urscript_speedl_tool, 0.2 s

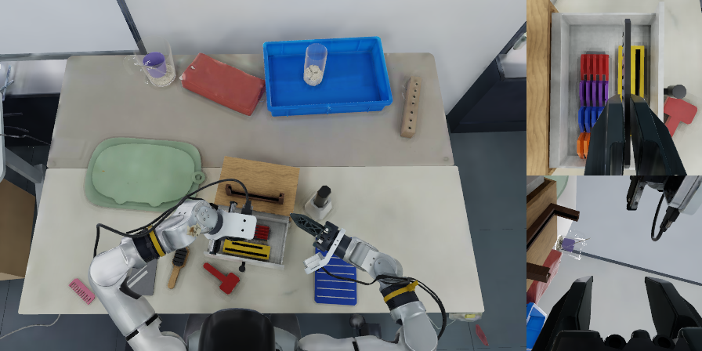R 64 868 231, -85 1 53, -15 -96 -22, 38. L -53 927 201, 51 86 -6, -17 3 -99, 4. Camera 1085, -1 94 35, 100 1 0

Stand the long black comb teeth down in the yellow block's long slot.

speedl(in_tool([0.005, 0.001, 0.004, 0.00, 0.00, 0.00]), a=5) # right
rq_move(134) # right
speedl(in_tool([-0.031, 0.054, 0.064, -0.09, -0.04, 0.01]), a=5) # left
rq_move(255) # left
